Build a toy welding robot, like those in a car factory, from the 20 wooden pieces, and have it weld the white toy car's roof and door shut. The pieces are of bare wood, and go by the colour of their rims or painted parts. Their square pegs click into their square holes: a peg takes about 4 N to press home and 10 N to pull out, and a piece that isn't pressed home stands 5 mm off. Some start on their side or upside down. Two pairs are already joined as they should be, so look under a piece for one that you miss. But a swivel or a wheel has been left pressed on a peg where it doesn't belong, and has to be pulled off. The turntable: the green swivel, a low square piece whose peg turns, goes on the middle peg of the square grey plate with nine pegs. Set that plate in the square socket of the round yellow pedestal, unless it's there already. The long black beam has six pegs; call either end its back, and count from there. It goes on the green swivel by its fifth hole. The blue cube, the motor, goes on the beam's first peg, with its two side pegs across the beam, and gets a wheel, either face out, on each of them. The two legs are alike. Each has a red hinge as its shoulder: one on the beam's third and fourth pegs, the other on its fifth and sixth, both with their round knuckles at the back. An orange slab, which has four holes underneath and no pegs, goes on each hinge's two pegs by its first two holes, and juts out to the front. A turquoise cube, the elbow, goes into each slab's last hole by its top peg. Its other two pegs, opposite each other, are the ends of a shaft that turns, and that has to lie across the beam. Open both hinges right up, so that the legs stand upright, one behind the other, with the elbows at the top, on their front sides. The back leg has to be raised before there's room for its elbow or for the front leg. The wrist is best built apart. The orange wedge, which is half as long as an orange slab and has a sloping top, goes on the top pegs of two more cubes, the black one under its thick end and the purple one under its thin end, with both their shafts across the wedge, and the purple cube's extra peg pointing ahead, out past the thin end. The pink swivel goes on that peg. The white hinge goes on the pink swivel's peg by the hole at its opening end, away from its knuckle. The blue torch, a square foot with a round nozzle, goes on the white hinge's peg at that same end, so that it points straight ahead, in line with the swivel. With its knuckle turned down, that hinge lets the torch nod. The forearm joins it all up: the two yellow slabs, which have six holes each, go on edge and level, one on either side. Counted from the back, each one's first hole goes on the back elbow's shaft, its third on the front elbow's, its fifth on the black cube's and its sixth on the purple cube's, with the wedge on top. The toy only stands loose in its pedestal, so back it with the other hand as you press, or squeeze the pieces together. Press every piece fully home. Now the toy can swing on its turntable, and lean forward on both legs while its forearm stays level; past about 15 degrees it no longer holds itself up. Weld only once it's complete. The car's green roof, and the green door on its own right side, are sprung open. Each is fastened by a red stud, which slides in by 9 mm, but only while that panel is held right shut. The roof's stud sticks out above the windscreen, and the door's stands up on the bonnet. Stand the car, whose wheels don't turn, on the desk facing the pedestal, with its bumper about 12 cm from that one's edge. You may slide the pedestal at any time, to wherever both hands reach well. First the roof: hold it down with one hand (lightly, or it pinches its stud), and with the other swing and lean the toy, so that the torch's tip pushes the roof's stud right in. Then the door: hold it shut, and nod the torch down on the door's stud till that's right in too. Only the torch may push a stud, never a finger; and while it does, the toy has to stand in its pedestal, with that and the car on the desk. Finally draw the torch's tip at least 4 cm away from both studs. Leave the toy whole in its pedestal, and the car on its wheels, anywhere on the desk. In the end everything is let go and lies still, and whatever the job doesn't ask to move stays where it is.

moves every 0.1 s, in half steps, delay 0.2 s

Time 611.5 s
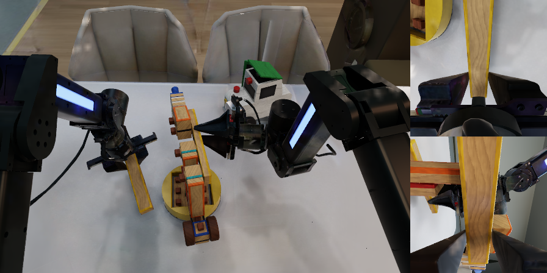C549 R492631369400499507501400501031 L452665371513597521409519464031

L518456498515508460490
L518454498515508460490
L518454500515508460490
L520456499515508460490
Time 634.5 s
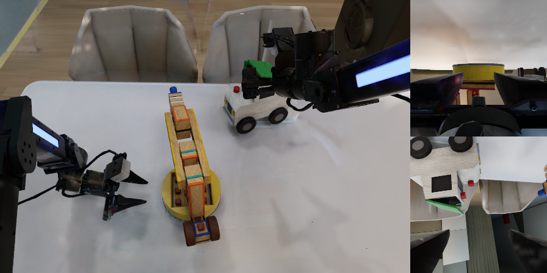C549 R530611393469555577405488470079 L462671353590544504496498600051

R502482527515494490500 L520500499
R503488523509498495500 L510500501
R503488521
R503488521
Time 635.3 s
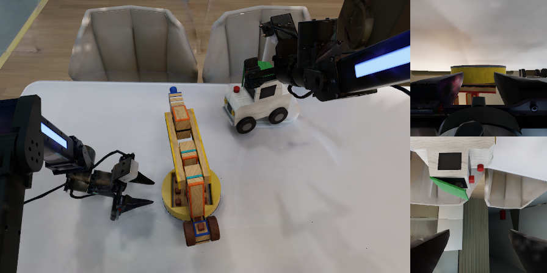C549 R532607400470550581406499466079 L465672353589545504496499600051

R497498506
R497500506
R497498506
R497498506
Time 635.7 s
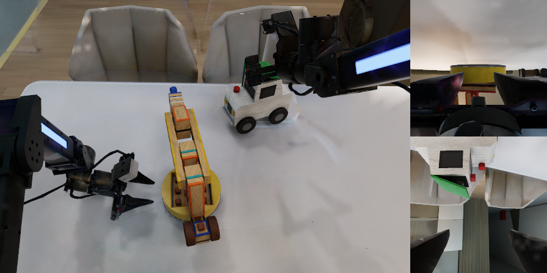C549 R532606401470550581406499466079 L466672353590544504496499600051

R497498506
R497498506
R499498504
hold
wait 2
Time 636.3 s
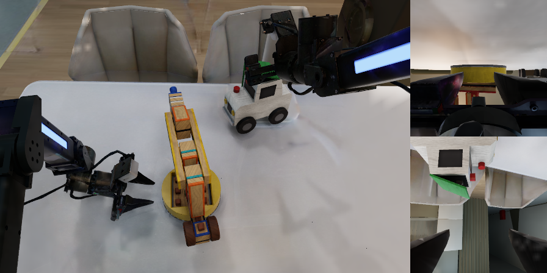C549 R532606402470550581406499466079 L466672353590544504495500600051

hold
L514500500
L530500500
L538496503
L535492511
L535494511504498499500
L546494506
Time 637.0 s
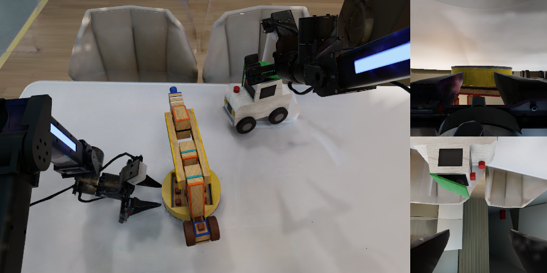C549 R532606402470550581406499466079 L471673352590544503496501600051

L570492501
L587492500
L564492501
L562492502
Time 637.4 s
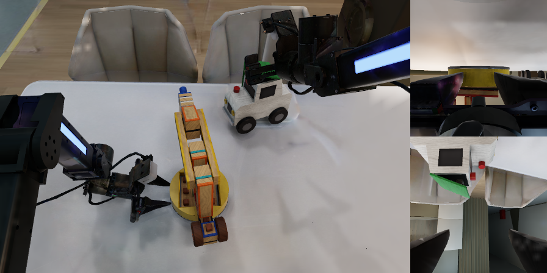C549 R532606402470550581406499466079 L478673353589544505494500600051

L566492505
L564492507
L574490506
L576492504
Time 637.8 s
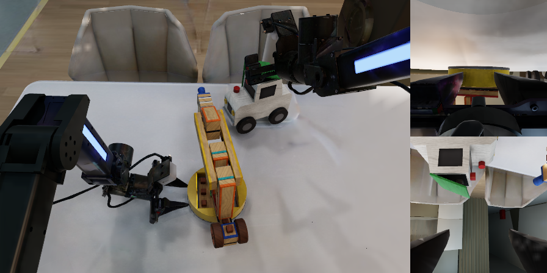C549 R532606402470550581406499466079 L489673352590544505494501600051

L564492505
L570490505
L576492506
L566494507
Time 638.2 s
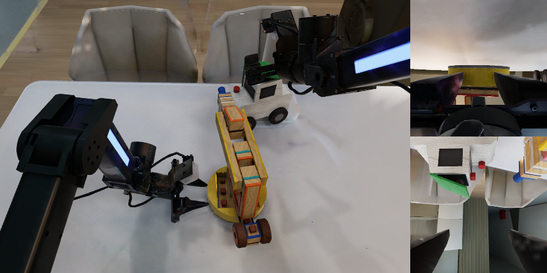C549 R532606402470550581406499466079 L501673352590544504495501600051

L572494508
L576494508
L567494509
L573490510506500497500
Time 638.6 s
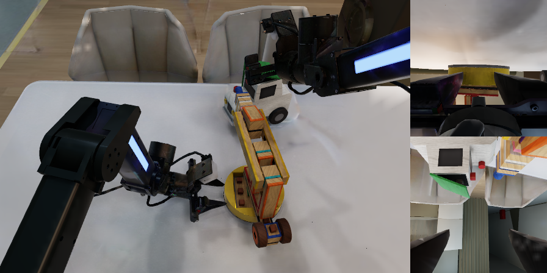C549 R532606402470550581406499466079 L512673352590544504495502600051

L577490512504500497500
L567490513506500497500
L571490514508500499500
L577490514506500497500
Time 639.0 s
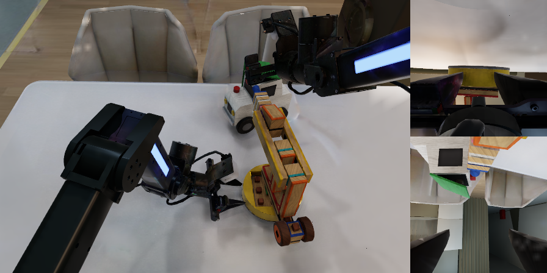C549 R532606402470550581406499466079 L524673353590544504495503600051

L567490515506500499500
L573490514506500499500
L573490516
L567490515506498499500
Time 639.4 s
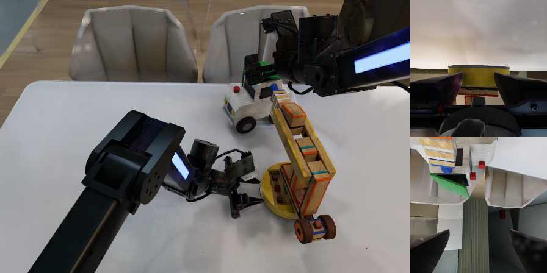C549 R532606402470550581406499466079 L534673354590544504495502600051

L561490512506498499500
L551492513
L545492512
L537490511506498499500
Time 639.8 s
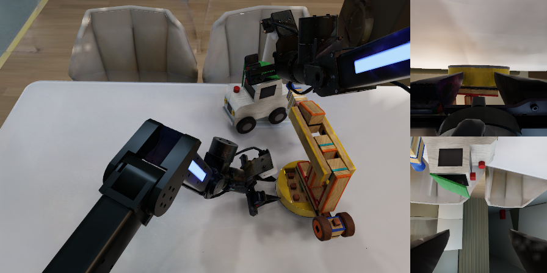C549 R532606402470550581406499466079 L545673356590543503496502600051

L533490510506498499500
L531490510506498499500
L529490510506498499500
L529490510508498499500
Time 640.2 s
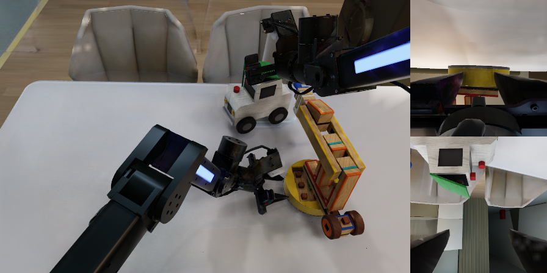C549 R532606402470550581406499466079 L549673357590544503495503600051

L525490509508498499500
L525490507508498499500
L525490509506498499500
L523490509506500499500
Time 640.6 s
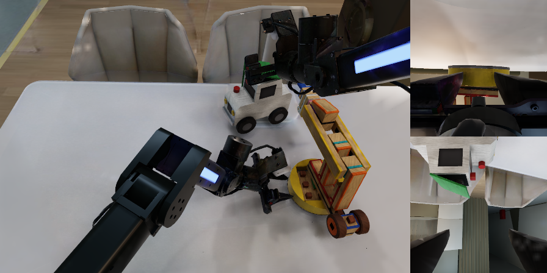C549 R532606402470550581406499466079 L553673357590544503495502600051

L519490507506500499500
L515490506508498499500
L513490506508498499500
L513490506508498497500
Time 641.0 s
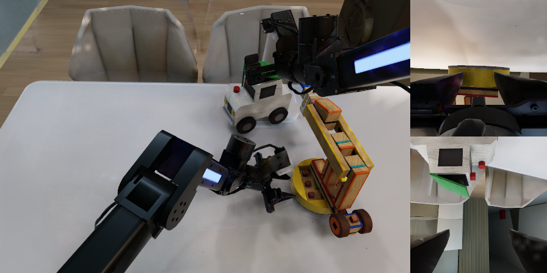C549 R532606402470550581406499466079 L554673357590544503495503600051

L513488506508498497500
L511490506506500497500
L507492505
L503492504
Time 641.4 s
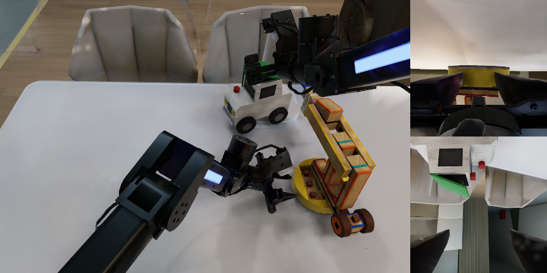C549 R532606402470550581406499466079 L555673357590544504495501600051

L501494504
L501494504
L502494502
L502494502
L500496502
